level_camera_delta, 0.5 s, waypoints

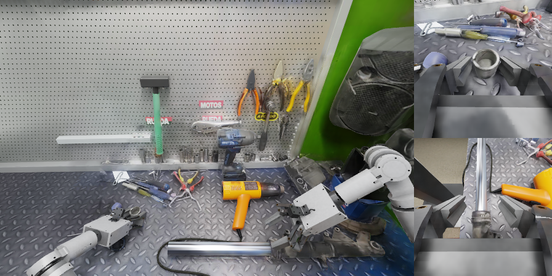R 195 570 327, -62 78 1, 0 -1 100, 60. L -271 661 461, 20 60 78, 97 0 -26, 50. Base. Camera 681, 0 56 83, 100 0 0

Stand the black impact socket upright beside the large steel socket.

R500500500500500500501 L507468524500500501501 B500500500
